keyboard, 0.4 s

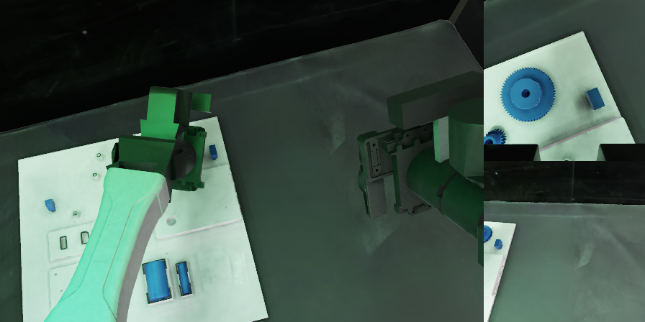R 176 520 224, -25 65 72, 95 0 33, 73. L -109 709 295, 7 89 46, 99 0 -15, 10. Camera 757, -2 91 42, 100 2 0

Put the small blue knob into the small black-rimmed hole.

L> a1 r23 x10
